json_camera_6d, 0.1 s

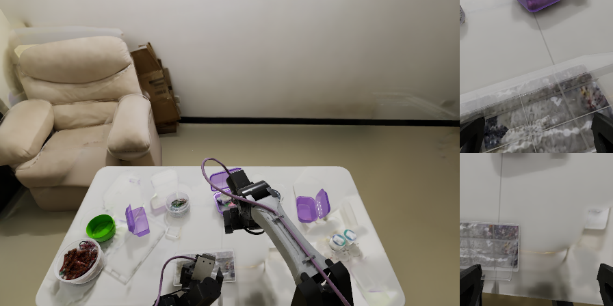R 51 237 766, -3 55 84, 99 -10 9, 89. L -78 385 785, 17 -18 97, 97 22 -13, 80. Camera 911, 0 -68 -73
{"right": {"position": [0.051, 0.237, 0.766], "rotation": [-0.133, -0.833, 0.538, 0.991, -0.098, 0.094], "gripper": 0.089}, "left": {"position": [-0.078, 0.385, 0.785], "rotation": [0.192, -0.958, -0.214, 0.966, 0.223, -0.131], "gripper": 0.080}}

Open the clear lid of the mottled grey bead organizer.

{"right": {"position": [0.078, 0.227, 0.757], "rotation": [-0.156, -0.867, 0.473, 0.987, -0.122, 0.103], "gripper": 0.090}, "left": {"position": [-0.069, 0.364, 0.783], "rotation": [0.204, -0.951, -0.230, 0.955, 0.246, -0.168], "gripper": 0.080}}
